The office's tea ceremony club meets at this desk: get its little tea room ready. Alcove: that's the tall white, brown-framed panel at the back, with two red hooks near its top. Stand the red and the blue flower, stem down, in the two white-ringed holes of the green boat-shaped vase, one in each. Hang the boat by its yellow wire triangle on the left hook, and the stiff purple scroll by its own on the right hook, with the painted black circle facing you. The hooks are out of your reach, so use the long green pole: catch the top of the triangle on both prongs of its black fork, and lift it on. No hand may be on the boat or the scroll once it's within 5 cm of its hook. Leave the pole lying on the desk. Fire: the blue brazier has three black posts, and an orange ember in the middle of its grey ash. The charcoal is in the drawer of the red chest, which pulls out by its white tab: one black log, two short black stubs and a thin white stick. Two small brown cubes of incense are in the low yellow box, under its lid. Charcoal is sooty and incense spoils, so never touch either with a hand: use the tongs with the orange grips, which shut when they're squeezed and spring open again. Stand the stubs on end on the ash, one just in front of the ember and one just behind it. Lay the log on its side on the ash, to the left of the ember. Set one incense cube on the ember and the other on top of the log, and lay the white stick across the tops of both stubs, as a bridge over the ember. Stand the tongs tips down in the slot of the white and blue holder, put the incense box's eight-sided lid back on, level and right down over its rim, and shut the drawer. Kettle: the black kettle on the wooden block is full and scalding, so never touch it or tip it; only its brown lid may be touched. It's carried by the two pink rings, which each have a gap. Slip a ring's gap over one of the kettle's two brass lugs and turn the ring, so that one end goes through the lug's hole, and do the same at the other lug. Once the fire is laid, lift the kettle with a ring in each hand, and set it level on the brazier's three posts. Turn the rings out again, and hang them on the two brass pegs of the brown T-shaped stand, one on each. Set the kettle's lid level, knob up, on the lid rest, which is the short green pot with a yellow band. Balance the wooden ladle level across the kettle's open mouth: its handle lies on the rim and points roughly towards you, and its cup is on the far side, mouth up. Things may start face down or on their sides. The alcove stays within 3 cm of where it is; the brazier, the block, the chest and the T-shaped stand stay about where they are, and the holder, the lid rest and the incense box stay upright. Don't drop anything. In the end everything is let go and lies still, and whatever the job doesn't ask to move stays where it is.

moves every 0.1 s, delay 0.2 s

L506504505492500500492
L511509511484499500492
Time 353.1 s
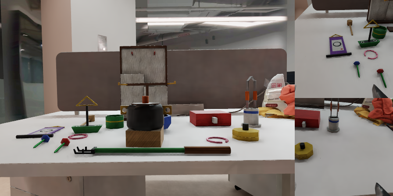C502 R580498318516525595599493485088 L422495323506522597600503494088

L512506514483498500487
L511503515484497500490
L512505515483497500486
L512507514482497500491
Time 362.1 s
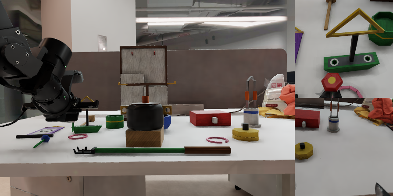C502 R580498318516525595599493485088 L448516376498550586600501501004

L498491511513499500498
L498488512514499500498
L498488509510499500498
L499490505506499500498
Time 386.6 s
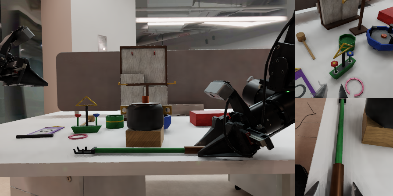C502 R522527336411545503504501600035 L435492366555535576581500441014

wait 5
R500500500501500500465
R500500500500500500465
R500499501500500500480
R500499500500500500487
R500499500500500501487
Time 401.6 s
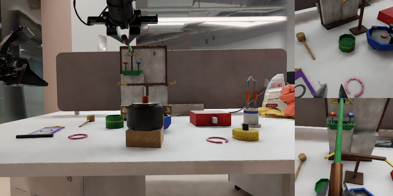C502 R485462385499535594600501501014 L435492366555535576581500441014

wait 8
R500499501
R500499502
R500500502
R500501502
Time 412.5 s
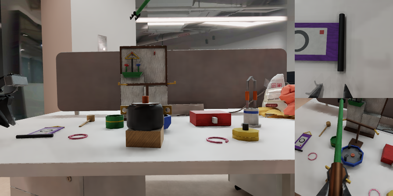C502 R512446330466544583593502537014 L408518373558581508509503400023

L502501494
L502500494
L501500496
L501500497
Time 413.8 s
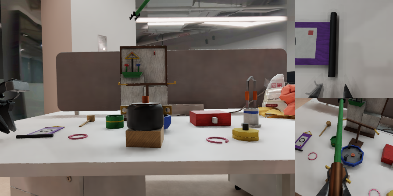C502 R512446330466544583593502537014 L410522371559581505508500400023

L504503504
L505504503
L506504503
L506504503
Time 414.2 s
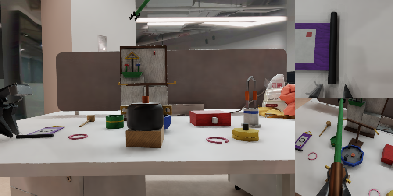C502 R512446330466544583593502537014 L412525371558581505509500400023

L505502503
L503500503
L502499502
L502499502
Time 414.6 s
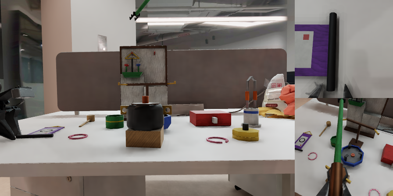C502 R512446330466544583593502537014 L413526372559581505509500400023

L501499502
L501499502
L501499502
hold
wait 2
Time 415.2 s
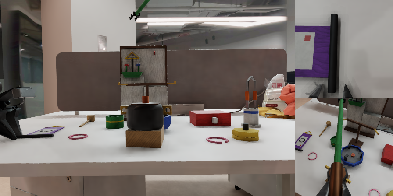C502 R512446330466544583593502537014 L413526372559581505509500400023

hold
L500499500501499501477
L500499500500499500477
L500499500500500500490
L500500500500500500493
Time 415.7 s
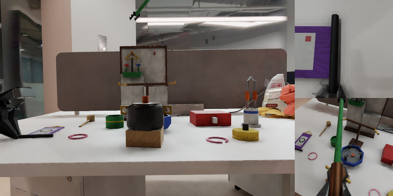C502 R512446330466544583593502537014 L414526372559581506509501400010

L500501499500500500493
L500501499500500500493
hold
hold
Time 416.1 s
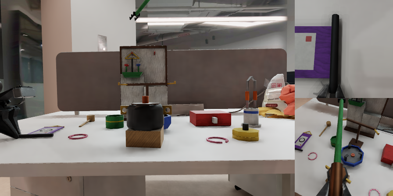C502 R512446330466544583593502537014 L414526372559581506510501400009

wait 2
L503485501502500501493
L507471502505499502493
L517469507512498503493
L524477512517498504493
L527483517521497505493
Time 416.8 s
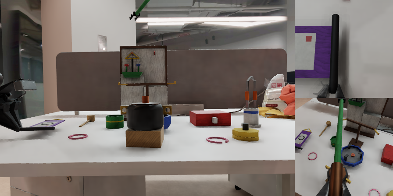C502 R512446330466544583593502537014 L415520372557581510510506401009

L527482519522496505493
L525480520523496505493
L524480521523496506493
L523480520523495506493
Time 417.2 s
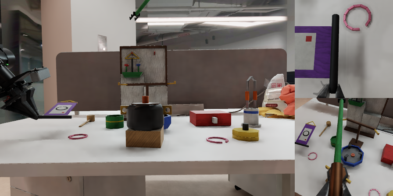C502 R512446330466544583593502537014 L427513375553579531511530405009

L523478521523495506493
L524477521523495505493
L524476521523495505493
L524476520524494505493
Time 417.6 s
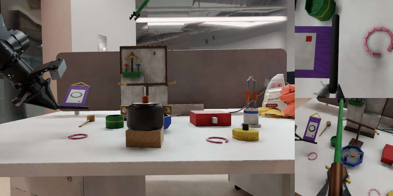C502 R512446330466544583593502537014 L437506380546571553511554417009

L523475520524494505493
L523474520524494505493
L523472520524494505493
L524472519525495504493
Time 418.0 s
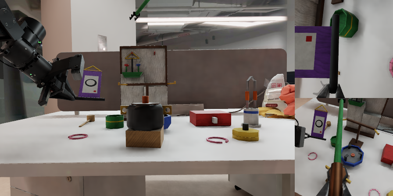C502 R512446330466544583593502537014 L448500384540557572510575434009

L524471518525495504493
L523473518524494505493
L523474517524494505493
L523474516524494505493
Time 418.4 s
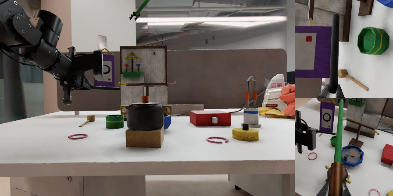C502 R512446330466544583593502537014 L459492389534538586507590458009

L523473515525494504493
L523471515525494504493
L523469514525494504493
L512477509517495502493
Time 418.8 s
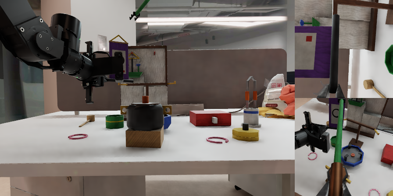C502 R512446330466544583593502537014 L469486394529516594501599483009

L501485504509497500493
L496490503504497499493
L496493503503497499493
L496494502503498499493
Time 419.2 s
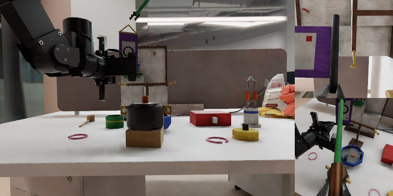C502 R512446330466544583593502537014 L475482396527502596498600499009

L497494502503498499493
L498495501
L499497501
hold
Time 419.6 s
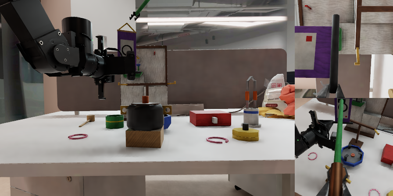C502 R512446330466544583593502537014 L474480396525499597498600501009

hold
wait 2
R496500511
R494500519
R492500521
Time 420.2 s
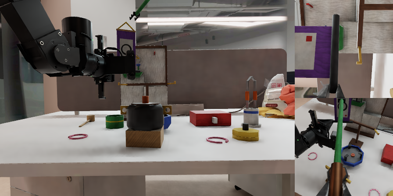C502 R512446331466544583593501537014 L474480397524499597498600502009

R493497517
R494497511
R495497509
R495498508
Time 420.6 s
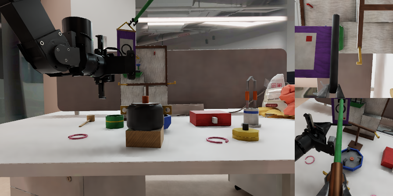C502 R510447338467545583593501536014 L474480397524498597498600502009

R496498508
R496498508
R496497508501499501490
R495497507
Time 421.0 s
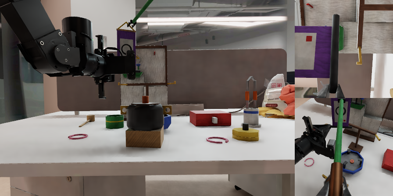C502 R509447341467545583593501537014 L474480397524498597498600502009

R496498505
R497498503
R499498501
R499498501
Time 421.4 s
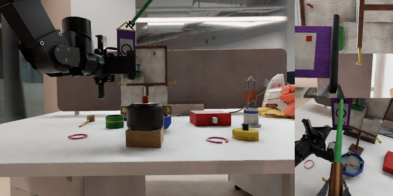C502 R508447343466545583593501537014 L474480397524498597498600502009

R499498500
R499498500
hold
hold
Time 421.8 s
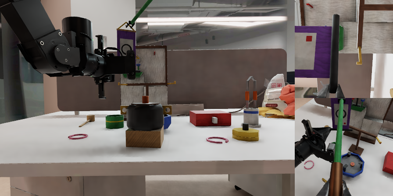C502 R507446344466544583593501537014 L474480397524498597498600502009

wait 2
R500500501
R499500501
R499500502
R499500502
R499499503
R499499503
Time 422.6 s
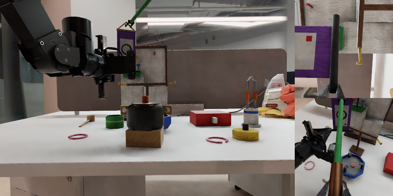C502 R507446344466544583593502538014 L474480397524498597498600502009

R498500505
R497500506
R496500507
R496499507
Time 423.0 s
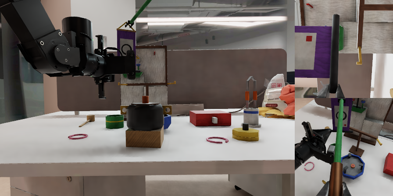C502 R507446345466544583593502537014 L474480397524498597498600502009

R496499508
R497499508
R497500507
R497500507
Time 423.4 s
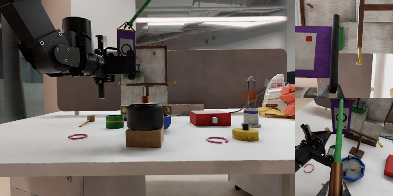C502 R506446348466544583593502537014 L474480397524498597498600502009

R497499505
R498499502
hold
hold
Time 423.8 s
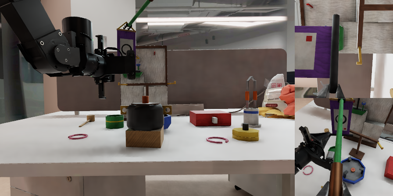C502 R505446350466544583593502537014 L474480397524498597498600502009

hold
R500496501
R500493500
R500496500
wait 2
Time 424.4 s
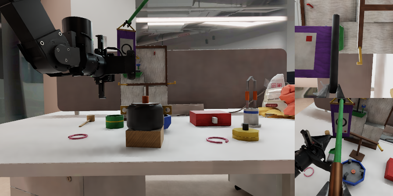C502 R505444350465543583593502538014 L474480397524498597498600502009

hold
L499501500500500500521
L499501500500500500521
L500501500500500500515
hold
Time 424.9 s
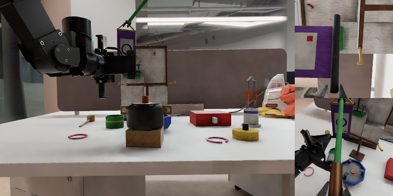C502 R505444350466544583593502538014 L474479397524498597498600502020

hold
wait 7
L496501486
L493502473
L494497469497501495500
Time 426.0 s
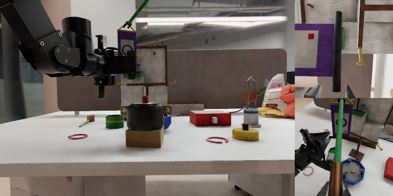C502 R505444350466544583593502537014 L474480396524499597498600502028

L496492471494501491500
R501491507500502500490 L497494479490501487500
R502483514500505500490 L499500486487501485500
R505485525500510499490 L500503490486501485500
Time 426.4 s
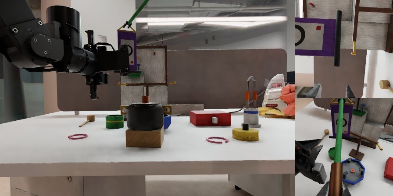C502 R505444350466544583593502537014 L471480385525502597505600496028

R507493532499513499490 L502504490486502485500
R506500525498511499490 L502503492489502489500
R506509524498510499490 L502503492490502489500
R506515528499511500490 L501502491489502488500
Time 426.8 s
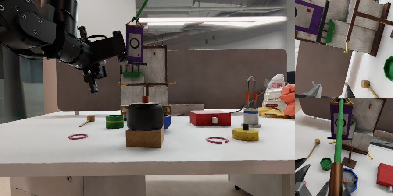C502 R506438360476543587597501526014 L470480381527513595522596481028

R505516524499510500490 L501501492490502490500
R504519522499509500490 L501501492490502489500
R503521522500509501490 L501501492488502488500
R503519519501508501490 L501499493491501489500
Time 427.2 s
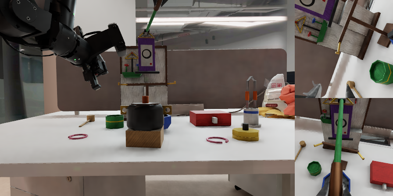C502 R508443370488545589599500513014 L471481379531521593533589469028

R503520515500507501490 L501500492490501488500
R503521513501506501490 L501500490487502486500
R502520512500504501490 L501500489485502484500
R502516512500503500490 L501500489485502484500
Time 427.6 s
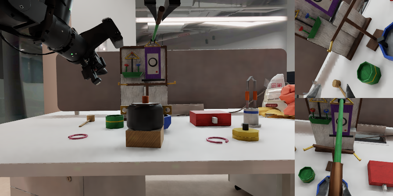C502 R509450377496544590600501504014 L471481376535528589545579458028

R501506511 L501501488485502484500
R500502511 L502500488485502484500
R500500511 L502499488486502483500
R500500510 L502499488486502483500
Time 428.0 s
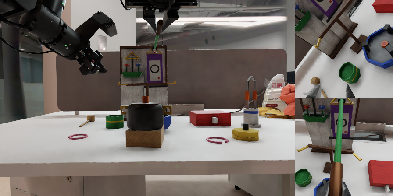C502 R509456381499544590600501501014 L470481372543536583558560444028

R500501505 L502499487485502484500
R500502501 L502500487485502484500
R499502499 L502499488486502485500
R499502499 L502498489487502486500
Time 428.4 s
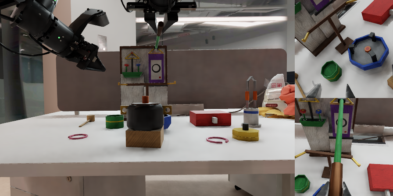C502 R510455385500543590600501500014 L470482368551541575567536435028

R499502499 L502498491490502489500
R499502499 L502498491491502489500
L501498491490502488500
L501499491490502489500
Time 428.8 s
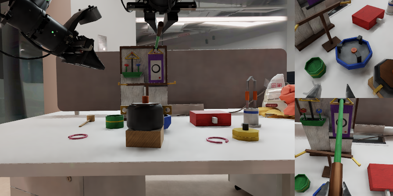C502 R510455385499544590600501500014 L470482365559543569570516430028

L501500493493502493500
L502500495497501497500
L502499496
L501498498
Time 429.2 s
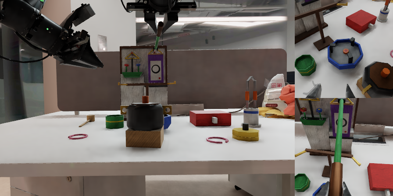C502 R509455385499544590600501500014 L470481363564542565571502429028

L501499498
L501499498
hold
hold
hold
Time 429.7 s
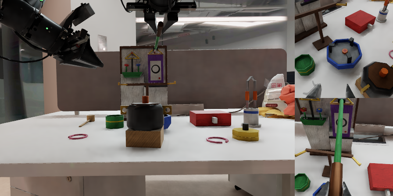C502 R509455385499544590600501500014 L470481363564542564571501429028

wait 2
R500500501
hold
R500500502
R500498502
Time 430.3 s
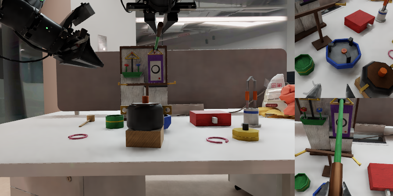C502 R509456385499544590600501501014 L470481363564542564570501429028

R500498504
R500499505
R501499505
R501499505
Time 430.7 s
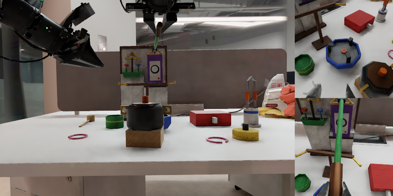C502 R509455385499544590600501501014 L470481363564542564570501429028

R501499506
R501499506
R501500506
R501500506
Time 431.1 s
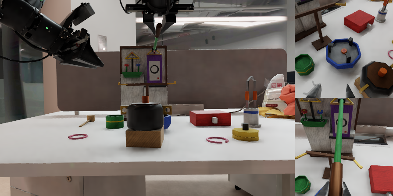C502 R509455387499544590600501501014 L470481363564542564570501429028

R501499505
R501499505
R501499504
R502499504
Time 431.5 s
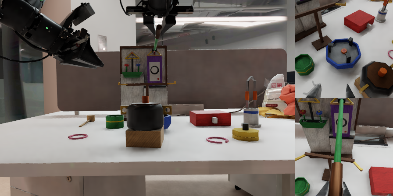C502 R509456389499544590600501501014 L470481363564542564570501429028

R502499504
R501499504
R501499504
R501500504
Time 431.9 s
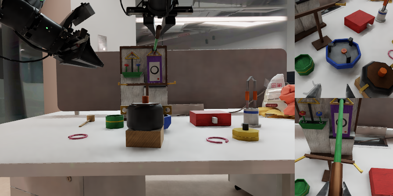C502 R509455391499544590600501501014 L470481363564542564570501429028

R501500503
R501501503
R501501503
R501501504
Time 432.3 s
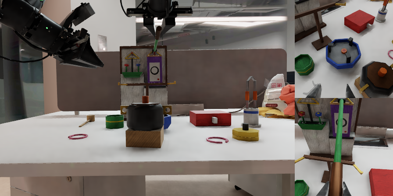C502 R509456392499544590600501501014 L470481363564542564570501429028

R501500504
R500500504
R500500505
R501500505
